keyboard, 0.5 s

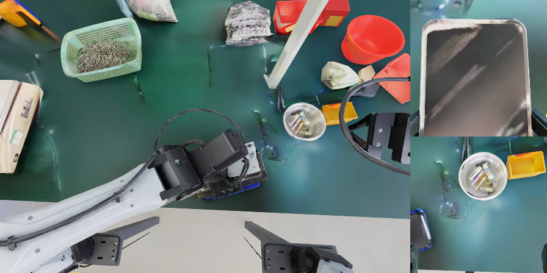R 302 311 113, -1 88 47, 100 1 0, 98. L 63 509 77, 50 86 12, 24 0 -97, 74. Camera 619, -2 95 32, 100 2 0

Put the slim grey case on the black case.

L> f14 s2 x15
